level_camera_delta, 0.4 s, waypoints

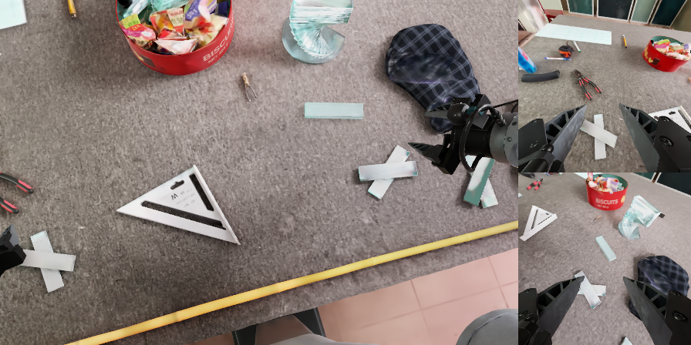R 287 793 269, -51 78 36, 52 -5 85, 61. L -427 775 78, -16 74 66, 94 -9 33, 53. Camera 945, 0 97 23, 100 0 0

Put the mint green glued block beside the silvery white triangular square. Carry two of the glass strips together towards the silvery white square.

R412547564487459469499 L509537488482456485499
